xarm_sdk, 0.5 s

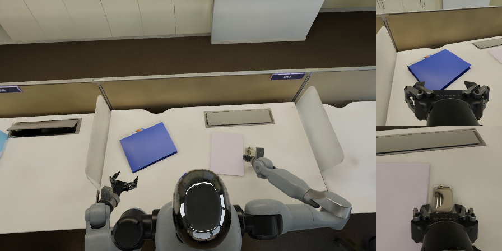R 457 -395 10, 57 -8 -82, -14 -99 0, 67. L 308 333 199, 80 -23 -55, -28 -96 -1, 102. Camera -108 33 1344, 52 -2 -85, -5 -100 0
right.set_servo_cartesian([457.1, -394.6, 10.2, 179.9, -34.9, -8.1])
right.set_gripper_position(563)
left.set_servo_cartesian([307.9, 333.0, 198.7, -179.4, -56.8, -17.1])
left.set_gripper_position(850)

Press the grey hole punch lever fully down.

right.set_servo_cartesian([457.9, -396.7, 52.6, 179.9, -34.9, -8.1])
right.set_gripper_position(565)
